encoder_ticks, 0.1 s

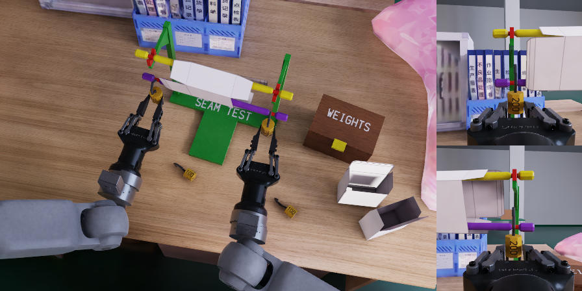R joints -39 66 -45 106 30 -2 72, 547 -15 191, 100 0 5, 0 -100 1, 27. L joints -1 -24 89 -112 -54 -40 -60, 571 244 191, 99 -10 6, -10 -100 -1, 27. Camera 92 -6 1163, 38 8 -92, 21 -98 0
1610,2804,1538,3254,2394,2029,2872,27,2039,1770,3061,771,1435,1598,1368,27

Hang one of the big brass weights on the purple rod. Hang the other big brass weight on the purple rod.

1595,2811,1563,3243,2388,2025,2853,0,2059,1770,3030,781,1424,1607,1382,0
